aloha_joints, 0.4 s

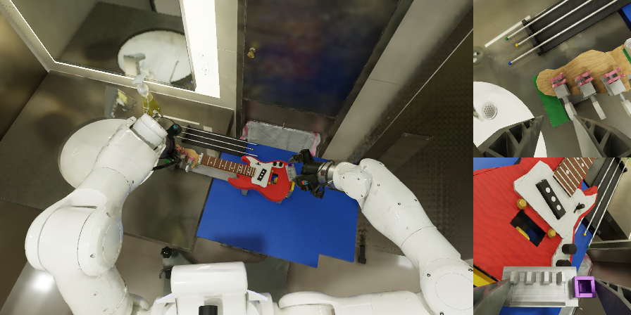R joints -99 32 85 -111 34 -18 32, 448 -249 153, 43 47 -77, 76 27 59, 58. L joints -64 -89 84 -96 -132 28 -24, 524 166 171, 37 -3 -93, -65 -72 -24, 28. Camera 40 -39 1083, 44 -2 -90, -2 -100 1
[-1.122, -1.560, 1.471, -1.675, -2.298, 0.488, -0.417, 0.33, -1.734, 0.555, 1.478, -1.930, 0.588, -0.314, 0.555, 0.68]

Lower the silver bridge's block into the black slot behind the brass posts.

[-1.122, -1.560, 1.471, -1.675, -2.298, 0.488, -0.417, 0.34, -1.893, 0.610, 1.622, -1.837, 0.904, -0.182, 0.716, 0.19]
